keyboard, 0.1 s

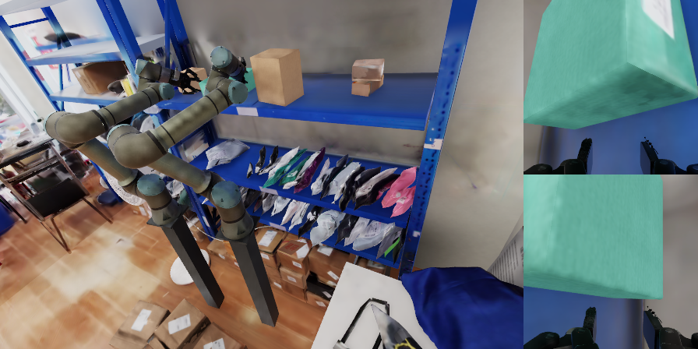R -152 374 1316, 14 52 84, 23 -85 48, 44. L -412 415 1445, 75 57 33, -33 77 -55, 44. Camera 470, -11 59 80, 98 19 0

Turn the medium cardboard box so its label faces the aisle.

R> r6 w1 k1 x1 L> a5 r1 s1 i1 q1 x1
